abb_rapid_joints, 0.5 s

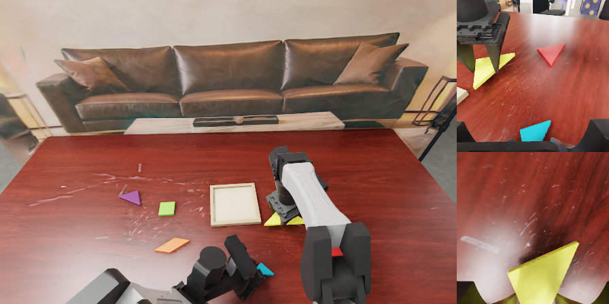R joints 5 144 132 -72 14 70, 498 -176 30, 14 -23 -96, -91 -42 -3, 47. L joints -36 115 43 50 23 9, 341 -100 12, 46 -82 -35, -87 -49 0, 47. Camera 72 -33 702, 73 1 -68, 1 -100 -1
T_ROB_R: MoveAbsJ [5.4,144.2,132.4,-71.5,14.1,69.7], vmax, fine, tool0;
T_ROB_R: g_MoveTo 46.8;
T_ROB_L: MoveAbsJ [-36.1,115.2,43.4,49.7,23.1,9.4], vmax, fine, tool0;
T_ROB_L: g_MoveTo 47.1;

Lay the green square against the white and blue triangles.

T_ROB_R: MoveAbsJ [5.5,142.7,132.2,-71.5,14.3,69.8], vmax, fine, tool0;
T_ROB_R: g_MoveTo 35.7;
T_ROB_L: MoveAbsJ [-34.4,103.8,43.6,45.2,21.0,9.5], vmax, fine, tool0;
T_ROB_L: g_MoveTo 46.6;
